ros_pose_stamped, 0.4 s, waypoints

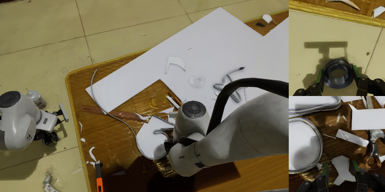R 295 -148 24, -8 1 -100, -16 -99 0, 52. L 512 366 17, 0 0 -100, -94 -34 0, 63. Camera 80 67 936, 49 -14 -86, -28 -96 0
right_pose: {position: {x: 0.2949, y: -0.1478, z: 0.0243}, orientation: {x: -0.996, y: 0.079, z: 0.039, w: 0.003}}
right_gripper: {position: 0.0520}
left_pose: {position: {x: 0.5116, y: 0.3656, z: 0.0172}, orientation: {x: 0.818, y: -0.575, z: 0.002, w: 0.001}}
left_gripper: {position: 0.0630}

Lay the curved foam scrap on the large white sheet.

right_pose: {position: {x: 0.2968, y: -0.1478, z: 0.0075}, orientation: {x: -0.996, y: 0.079, z: 0.038, w: 0.003}}
right_gripper: {position: 0.0517}
left_pose: {position: {x: 0.5116, y: 0.3656, z: 0.0172}, orientation: {x: 0.818, y: -0.575, z: 0.001, w: 0.000}}
left_gripper: {position: 0.0229}
